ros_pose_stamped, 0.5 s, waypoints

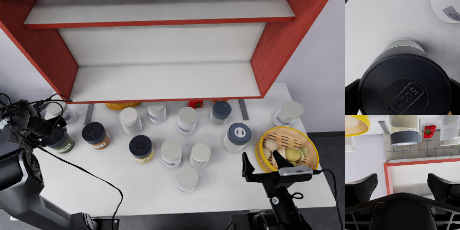R 195 -285 185, 98 7 -18, -5 100 6, 100. L 333 473 98, 8 8 -99, 71 -71 0, 86. Camera -5 1 803, 51 -1 -86, -3 -100 -1
right_pose: {position: {x: 0.1946, y: -0.2849, z: 0.1849}, orientation: {x: 0.000, y: 0.769, z: 0.042, w: 0.637}}
right_gripper: {position: 0.0998}
left_pose: {position: {x: 0.3327, y: 0.4733, z: 0.0975}, orientation: {x: -0.922, y: -0.382, z: -0.053, w: 0.020}}
left_gripper: {position: 0.0861}

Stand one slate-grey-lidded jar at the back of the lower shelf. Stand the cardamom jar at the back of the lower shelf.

right_pose: {position: {x: 0.2584, y: -0.2753, z: 0.1895}, orientation: {x: 0.028, y: 0.801, z: 0.063, w: 0.595}}
left_pose: {position: {x: 0.3121, y: 0.4610, z: 0.1355}, orientation: {x: -0.925, y: -0.360, z: -0.116, w: 0.031}}
left_gripper: {position: 0.0998}
